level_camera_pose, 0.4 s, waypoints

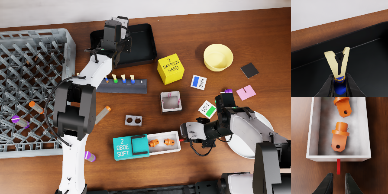R 139 872 175, -67 74 -9, -14 -1 99, 15. L -105 841 591, 14 62 77, 98 1 -18, 13. Camera 915, -1 93 36, 100 1 0
R535718294433574491486499599015 L474710398514562577598501482013

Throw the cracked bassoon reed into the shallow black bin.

L473714397515563577598501480000
